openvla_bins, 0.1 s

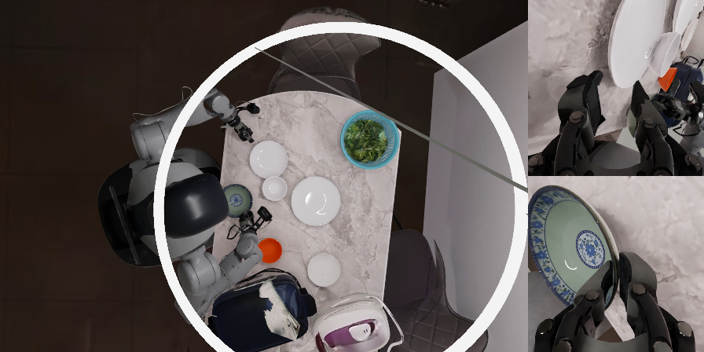R -83 165 1928, -10 -60 79, 53 64 55, 6. L -64 -167 1908, 53 58 61, 43 43 -79, 27. Camera 1975, 3 0 -100

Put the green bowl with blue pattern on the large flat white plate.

128 128 122 128 128 128 0 128 128 128 128 128 128 56
